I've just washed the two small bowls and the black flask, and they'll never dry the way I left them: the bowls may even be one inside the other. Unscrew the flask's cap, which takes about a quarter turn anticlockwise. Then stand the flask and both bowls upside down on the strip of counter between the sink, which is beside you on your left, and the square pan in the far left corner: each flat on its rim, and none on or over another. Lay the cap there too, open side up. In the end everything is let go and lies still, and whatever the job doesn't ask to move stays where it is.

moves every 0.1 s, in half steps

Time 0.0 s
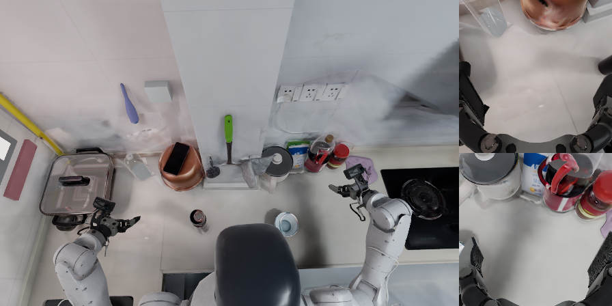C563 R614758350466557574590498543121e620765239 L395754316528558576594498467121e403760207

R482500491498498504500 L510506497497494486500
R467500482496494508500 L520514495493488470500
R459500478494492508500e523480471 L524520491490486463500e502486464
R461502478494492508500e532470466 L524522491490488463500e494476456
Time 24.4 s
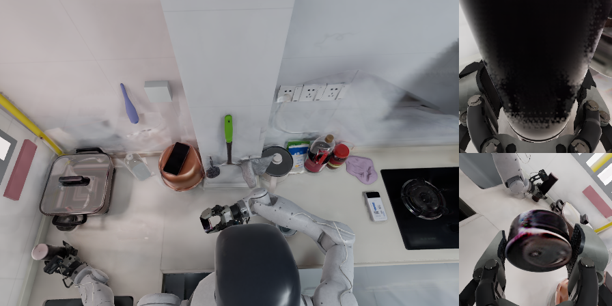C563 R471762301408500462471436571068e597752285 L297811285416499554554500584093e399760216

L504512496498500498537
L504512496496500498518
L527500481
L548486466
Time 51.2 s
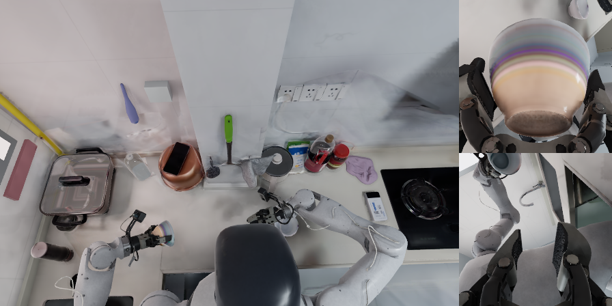C563 R518778308408529475535590475036e626723275 L431777296576553536564430467098e390736195

R549512512517494481500 L432524491485496523490
R547512512517494481500 L432524491485494525490
R547514512515494481500e515494481 L430524491485494525490
R548512510515494483500e515496481 L430522491485496523490e482460509
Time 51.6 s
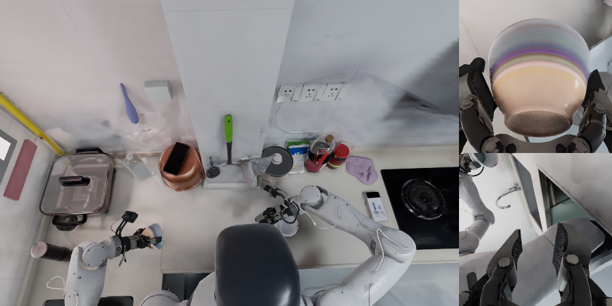C563 R527781310414544475548587488036e629720273 L418782294565569532576439477098e388732197

R545512512515494483500 L432524491485496523490e479456513
R548514510515492481500 L432526489485496523490
R548514510515492483500 L432526489487496521490
R548516510515492483500 L430526491487496521490
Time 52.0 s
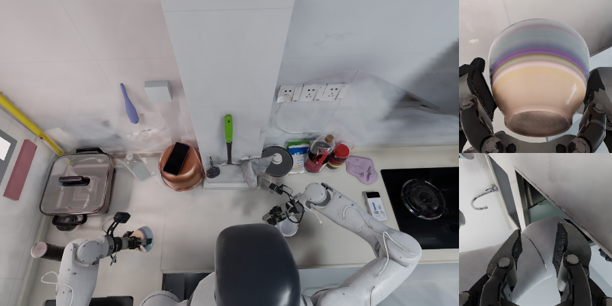C563 R536784312422558476559580502036e631718270 L404787292552581526585450484098e385726199

R548518510513492481500 L430526491487496521490e485464517
R546516510513492481500 L432524489487496521490e485462519
R547516512513490481500 L433526487487496521490
R548518510513490483500 L432528489487496519490
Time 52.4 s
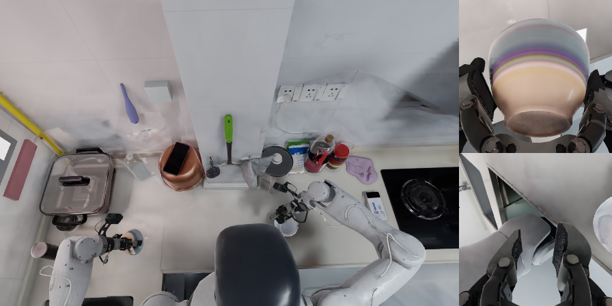C563 R545788314433570477569571514036e631716269 L391792290539590520592462491098e383720202

R547518512513490483500e504502492 L432528489487496517490
R548520510511490481500 L435528487487496517490
R543520512511492483500 L435528487487496517490
R546520510511490483500 L434528489489496517490e489476525
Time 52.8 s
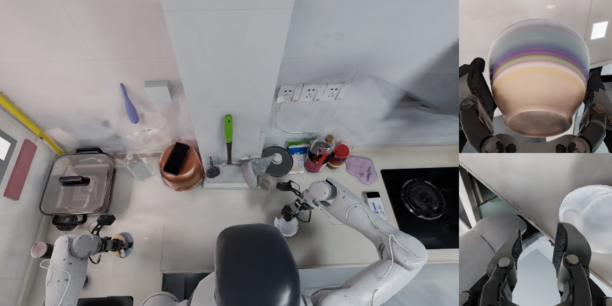C563 R554792316444580479576559526036e632715269 L378798288527595513596474496098e381718207

R548520508509488482500 L434530489489496517490e491476526
R546520510509490480500 L435532485489498517490
R546522510509490480500 L435532487491496516490
R544522508509488482500 L435532487491496516490
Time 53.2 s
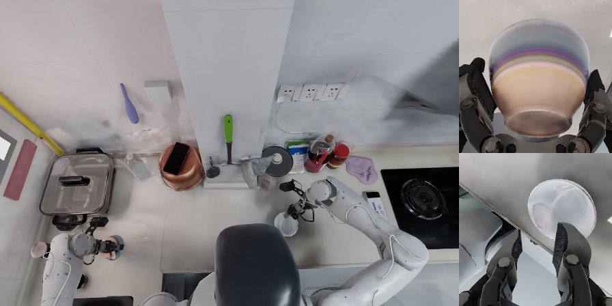C563 R563796319457589482580547537036e632714269 L365804286515599508599485499098e379714212

R536518506507490486500 L437532487491498516490
R528514505505492488500 L436532489491498514490
R522512503504494490500 L437534487491496514490
R518510501502496492500 L439532485491496514490
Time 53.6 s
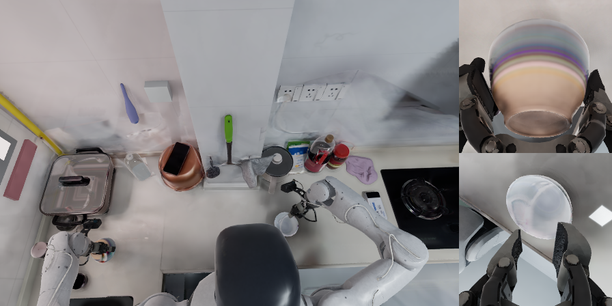C563 R568798320465592484582538543036e632714269 L352811285505600503600495502098e378712218

R510506498 L461520488494498508490
R510506498500498496500 L474516493
R514508501502496494500 L478518497498500504490
R518510501502496494500 L478522493498500506490
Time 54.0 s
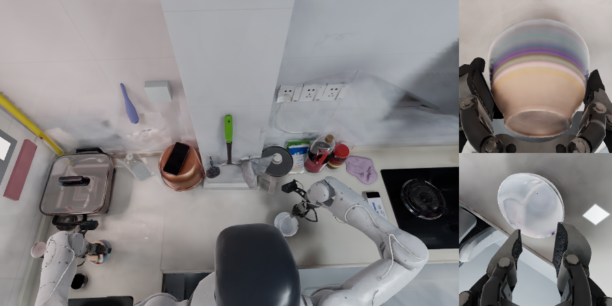C563 R571799321469594485582535546036e632714269 L347815284502600501600498503098e377710224

R516510499500496494500 L486522493
R518510501500496492500 L490524494
R518510503502496492500 L494524496
R516508501502496494500 L494522496498500502490
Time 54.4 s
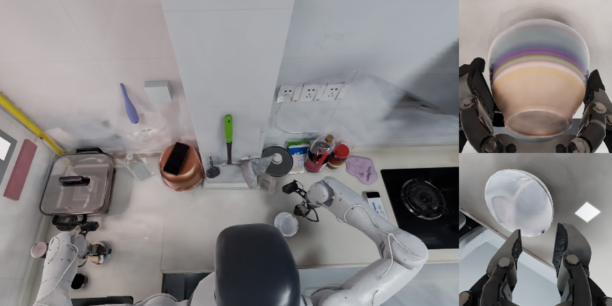C563 R574801321474595485582530549036e631713269 L345819283501600501600499503098e377709228

R512506499502496496500 L496518496
R510506498 L496514496
R510506498500498496500 L496512496
R510506500 L496512498
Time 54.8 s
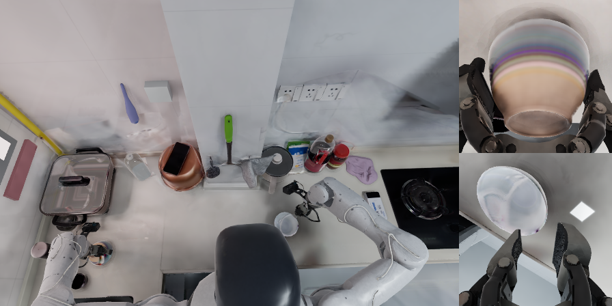C563 R575802322476596486581528551036e631713269 L345822283501600501600499503098e377709231

R508506500500500496500 L496512498
R510506498 L496510498
R508506498500500496500e498488504 L496508496
R506504498e498488504 L498504498e501494514
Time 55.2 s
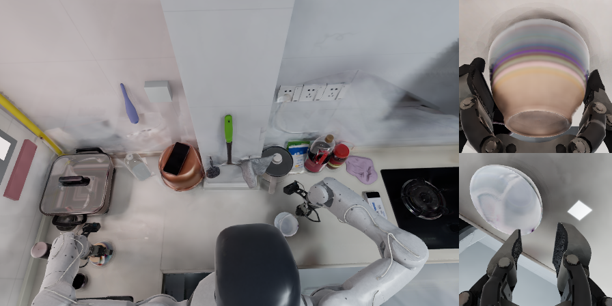C563 R577802322478597487582526552036e631712269 L345824283501600501600499503098e378709233

Le501494512
L496496502
L498498502
hold
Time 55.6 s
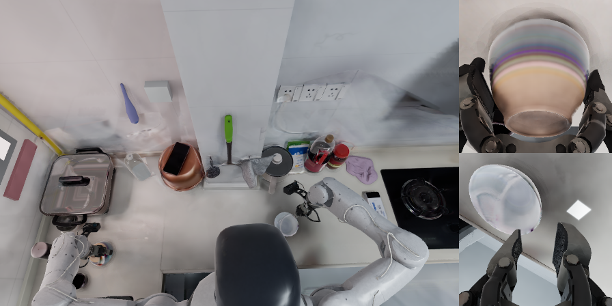C563 R577802322478597487582525552036e631712270 L345824283500600501600500503098e378708234

hold
hold
hold
hold
